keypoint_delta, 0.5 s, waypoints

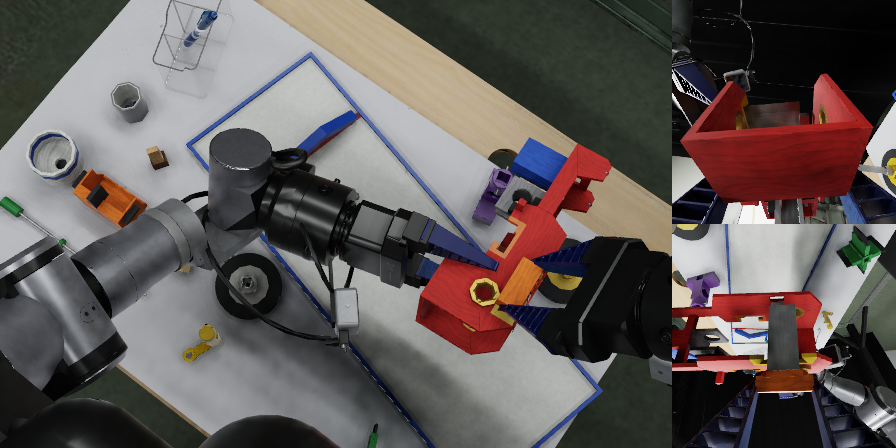R 181 904 162, -55 81 22, -55 -15 -82, 52. L 153 973 184, 91 -8 -41, 3 99 -12, 83. Camera 1197, 0 97 24, 100 0 0

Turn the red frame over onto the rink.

R501508501477493465522505532 L500501501497460505501541495
